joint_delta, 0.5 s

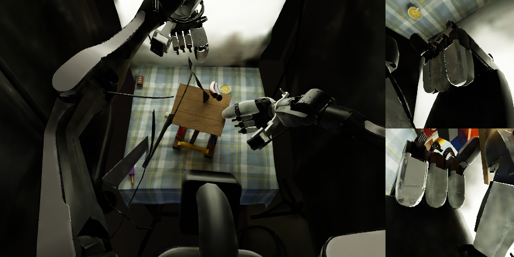R joints -14 -49 49 -6 -36 52, 387 -60 157, 40 91 7, -42 11 90, 8, tips 45 89 65, 45 55 69, 24 75 6, 38 73 -9, 50 73 -26. L joints -14 -102 113 23 77 8, 529 17 238, -18 -72 -66, 78 31 -55, 18, tips 39 -94 71, 39 -49 73, 23 -73 11, 38 -73 -4, 48 -73 -18. Camera -12 25 755, 50 1 -86, 3 -100 1

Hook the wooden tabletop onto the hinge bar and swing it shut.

R491429639747405346504t500499500i500500500 L500500500500500500506t500501500i500499500m500500500
